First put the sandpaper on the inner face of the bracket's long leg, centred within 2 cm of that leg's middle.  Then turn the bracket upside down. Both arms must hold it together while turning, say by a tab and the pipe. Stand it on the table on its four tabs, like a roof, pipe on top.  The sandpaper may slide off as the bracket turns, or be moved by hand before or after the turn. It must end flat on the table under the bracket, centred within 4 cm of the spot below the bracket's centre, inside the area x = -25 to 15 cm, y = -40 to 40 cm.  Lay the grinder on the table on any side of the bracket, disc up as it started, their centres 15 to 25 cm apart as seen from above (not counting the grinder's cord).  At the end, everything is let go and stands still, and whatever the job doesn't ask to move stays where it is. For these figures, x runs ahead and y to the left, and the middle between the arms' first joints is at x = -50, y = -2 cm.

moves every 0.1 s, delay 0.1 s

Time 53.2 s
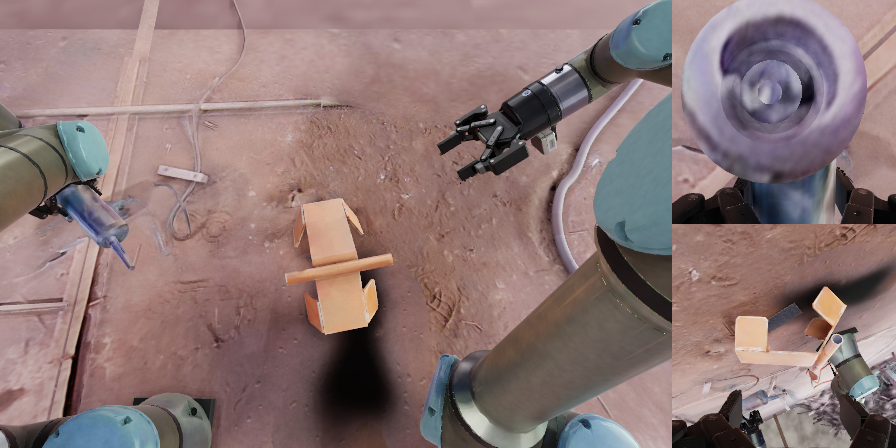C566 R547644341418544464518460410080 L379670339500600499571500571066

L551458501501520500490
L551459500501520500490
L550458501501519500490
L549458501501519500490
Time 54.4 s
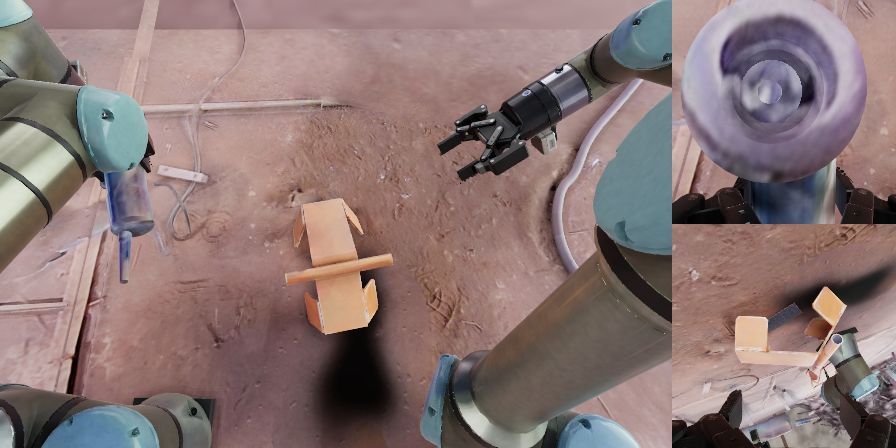C566 R547644341418544464518460410080 L412644338500600499594500534066

L500497502
hold
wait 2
L509509504
L534533510500503500490
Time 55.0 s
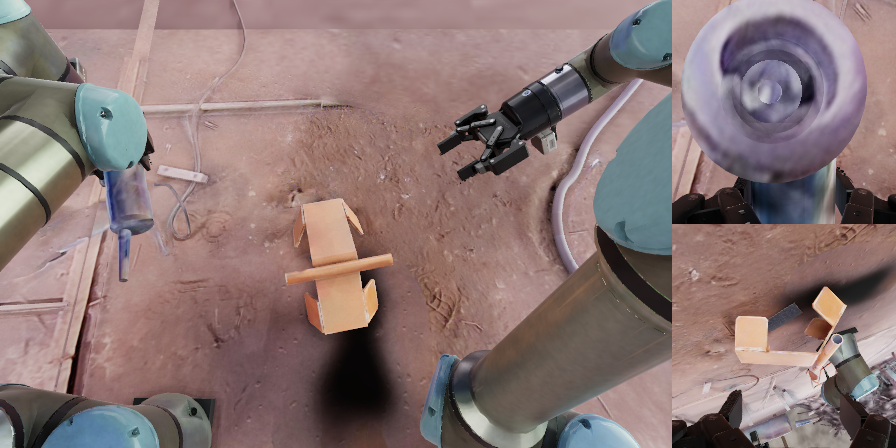C566 R547644341418544464518460410080 L412644339500600500594500534066

L567564513500507500490
L590585506499510500490
L594588493499510500490
L581577482499508500490
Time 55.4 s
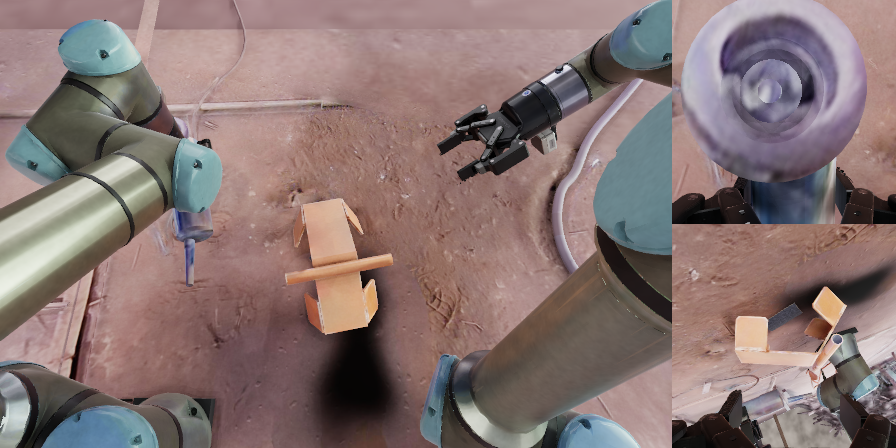C566 R547644341418544464518460410080 L440670342500600500597500524066

L553552481500506500490
L523524489
L505507496
L499502499
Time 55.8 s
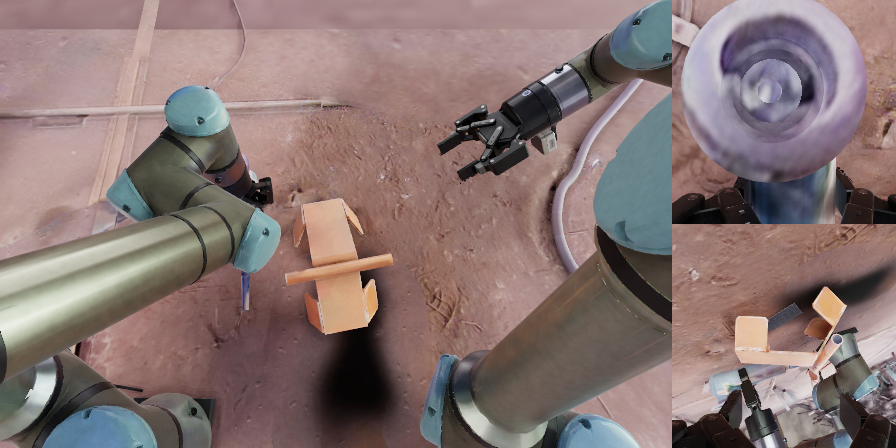C566 R547644341418544464518460410080 L454682337500600500598500519066

L499502499
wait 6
L500501500
L501503500
L501504500
L501504500
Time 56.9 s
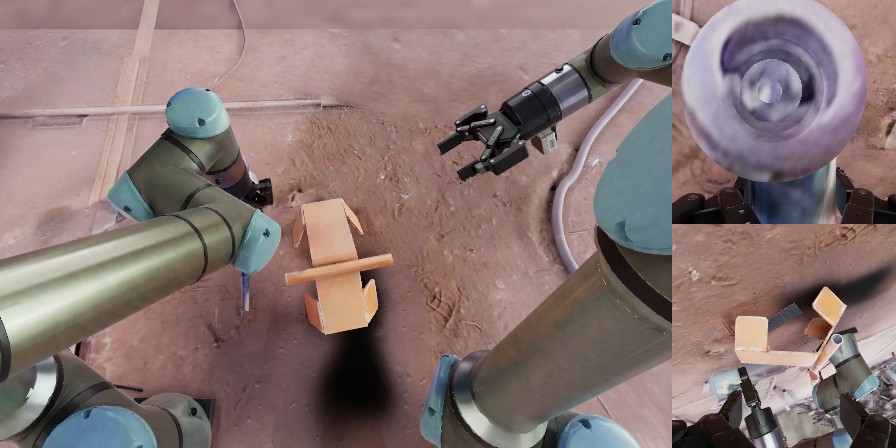C566 R547644341418544464518460410080 L453684337500600500598500519066

L500502500
L500502500
L500502500
L500503500
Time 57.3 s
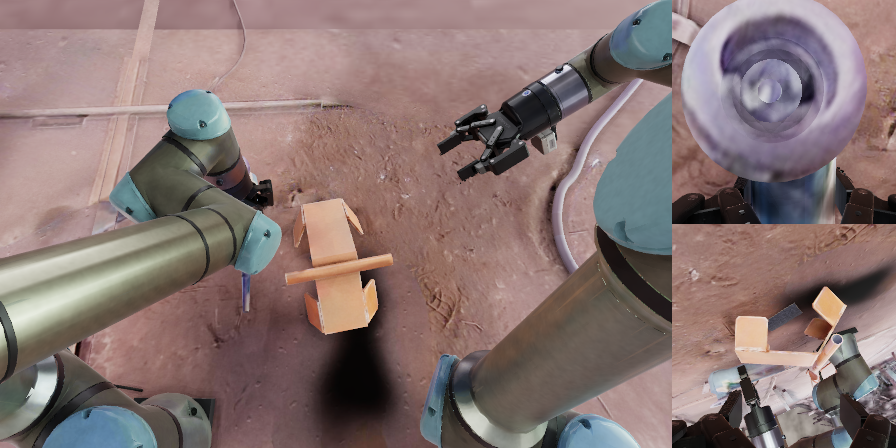C566 R547644341418544464518460410080 L453685337500600500598500519066

L500503500
L500503500
hold
L500502500
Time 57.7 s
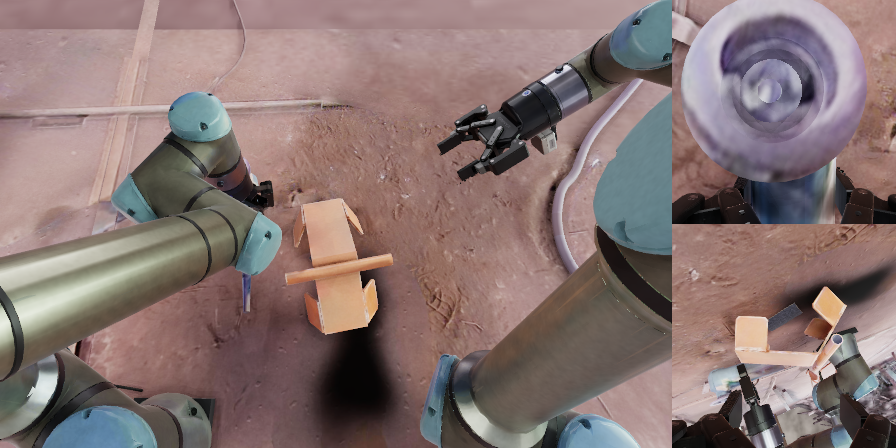C566 R547644341418544464518460410080 L453686337500600500598500519066

L500502500
L500503499
hold
L500502500
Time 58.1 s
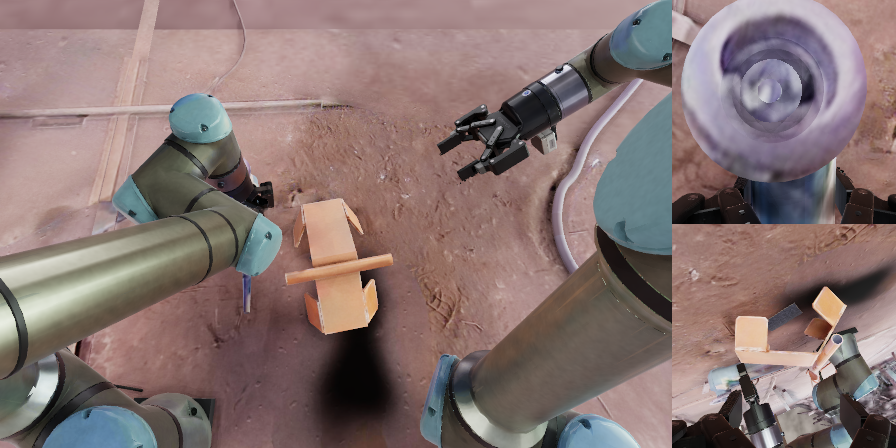C566 R547644341418544464518460410080 L453686337500600500598500519066

L501502500
hold
hold
hold
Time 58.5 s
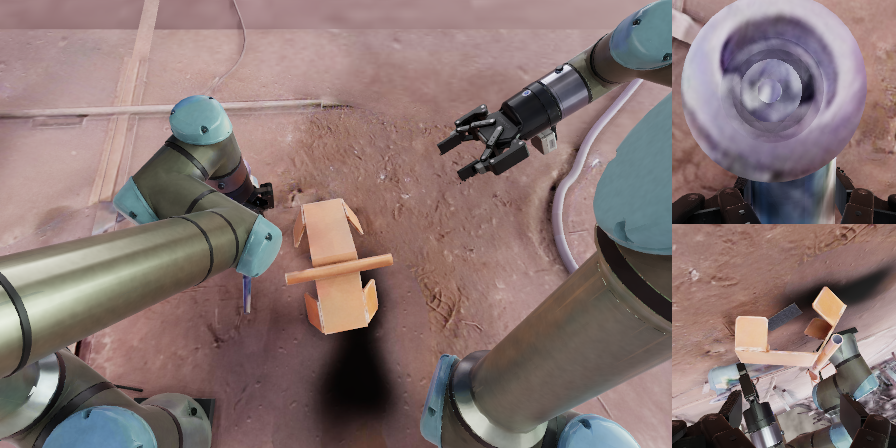C566 R547644341418544464518460410080 L453687337500600500598500519066

hold
L500500500500500500522
L500499500500500500522
L500499500500500500522
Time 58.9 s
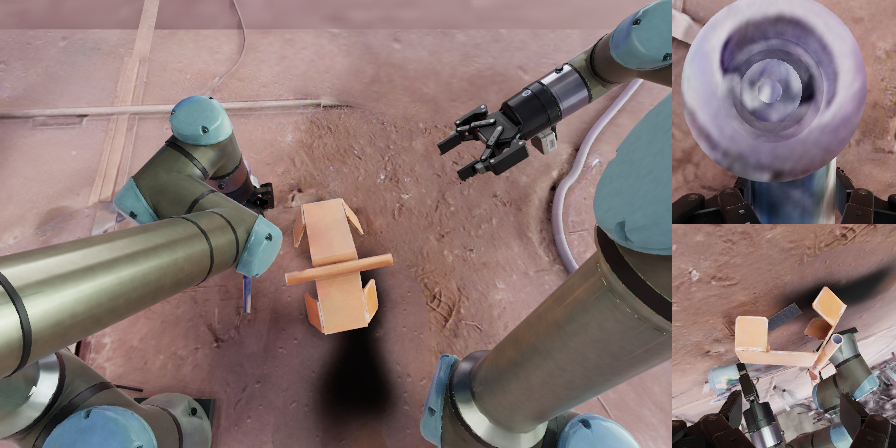C566 R547644341418544464518460410080 L453687337500600500598500519072

L500500500500500500515
hold
hold
L500494500
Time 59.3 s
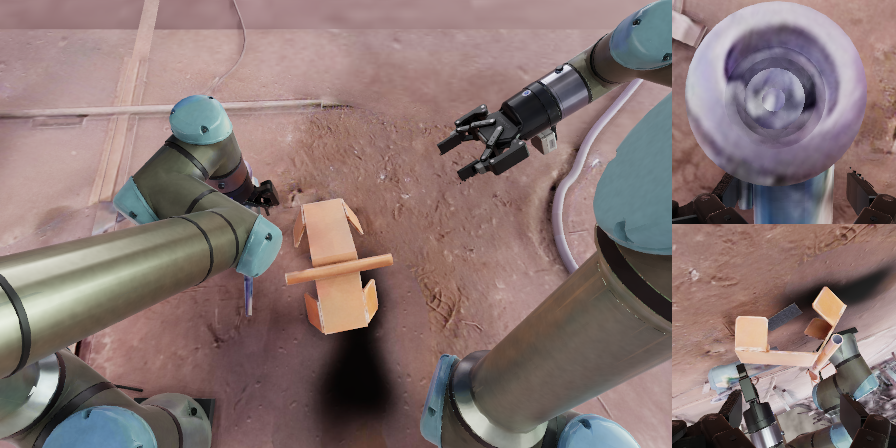C566 R547644341418544464518460410080 L454687337500600500598500519087

L500488500
L500473500
L500463500
L500450500
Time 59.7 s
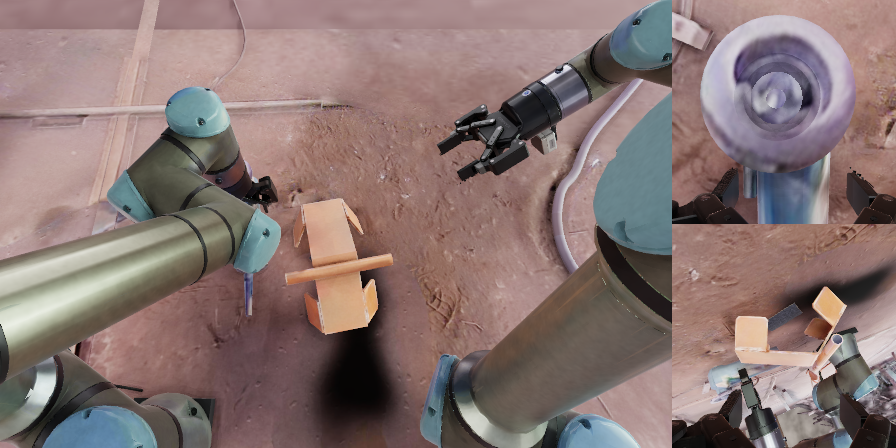C566 R547644341418544464518460410080 L453679337500600500598500519087

L500445501
L500450501
L500457501
L500473500
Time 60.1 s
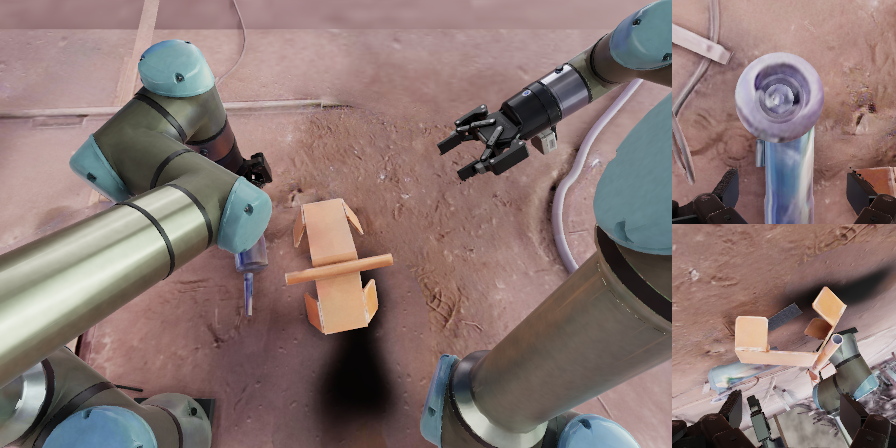C566 R547644341418544464518460410080 L454661337500600500598500519087

L500482500
L500494500
L500497500
hold
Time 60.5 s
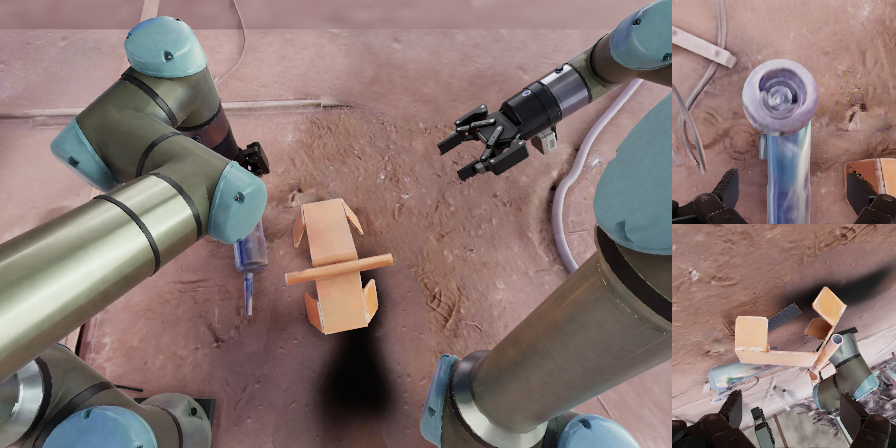C566 R547644341418544464518460410080 L453657337500600500598500519087

hold
hold
hold
hold
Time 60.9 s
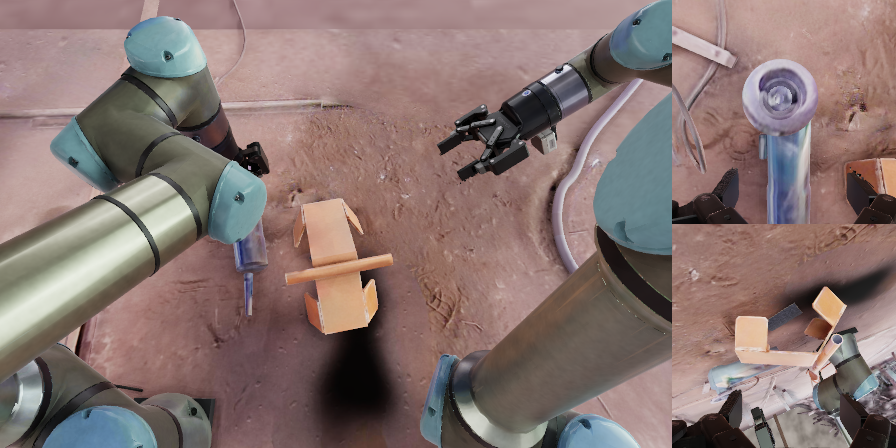C566 R547644341418544464518460410080 L453657337500600500598500519087

hold
hold
hold
hold
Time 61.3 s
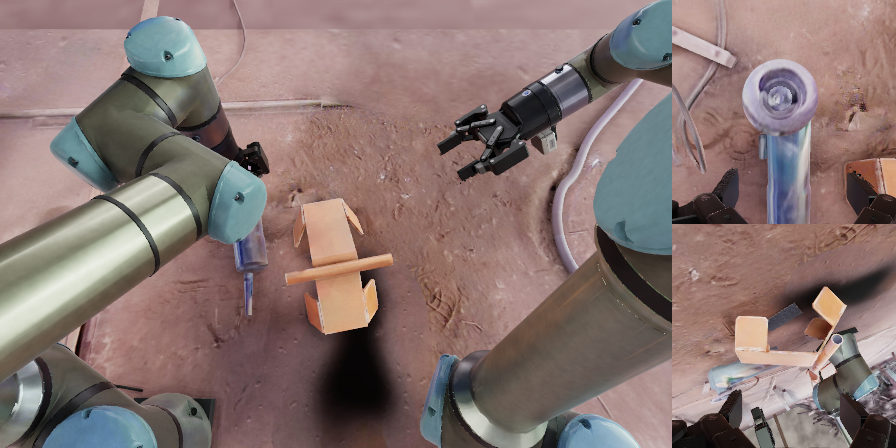C566 R547644341418544464518460410080 L453657337500600500598500519087

hold
hold
hold
hold
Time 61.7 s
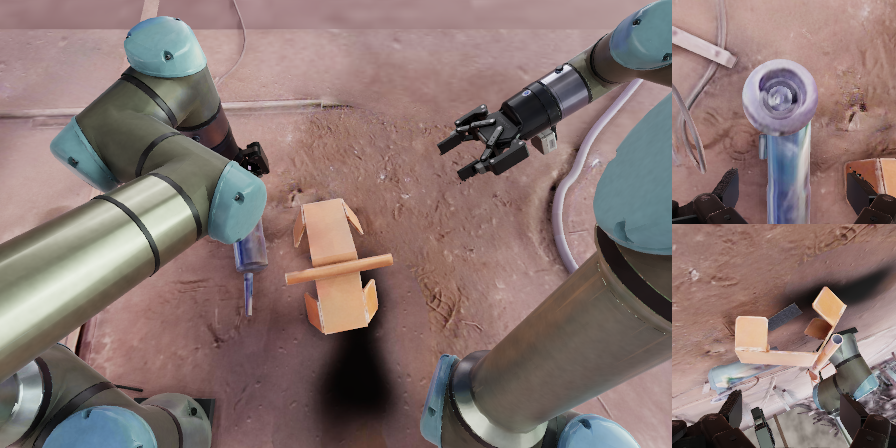C566 R547644341418544464518460410080 L453657337500600500598500519087

done
